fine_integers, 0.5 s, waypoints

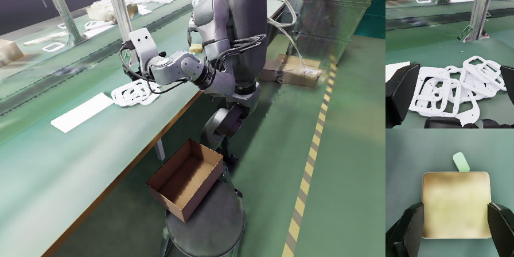R 225 -124 17, -18 39 -90, 92 40 -1, 54. L 153 285 142, 91 -33 -26, -33 -94 4, 82. Camera -294 632 424, 41 -54 -73, -82 -57 -4
22536,-12390,1655,-15102,-22938,-3328,5412,15252,28489,14179,22905,-3590,17493,8180

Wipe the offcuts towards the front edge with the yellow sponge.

21531,-10009,1734,-14769,-22969,-3372,1298,15249,28485,14183,22906,-3595,17493,8180
